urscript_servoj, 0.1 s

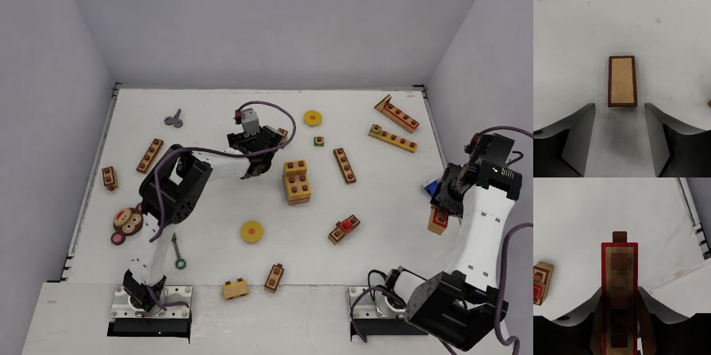R joints -30 63 62 -64 1 4, 189 -411 194, 36 -20 -91, -48 -88 1, 32. L joints -39 124 79 -3 -47 -37, 453 82 46, 80 30 -52, 35 -94 -1, 54. Camera -167 21 965, 49 -1 -87, 0 -100 1
servoj([-0.5196, 1.1062, 1.0839, -1.1099, 0.0095, 0.0692]) # right
rq_move(167) # right
servoj([-0.6758, 2.1636, 1.3704, -0.0564, -0.8180, -0.6413]) # left
rq_move(107) # left

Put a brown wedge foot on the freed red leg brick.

rq_move(255) # right
servoj([-0.6726, 2.1666, 1.3962, -0.0514, -0.8283, -0.6380]) # left
rq_move(108) # left
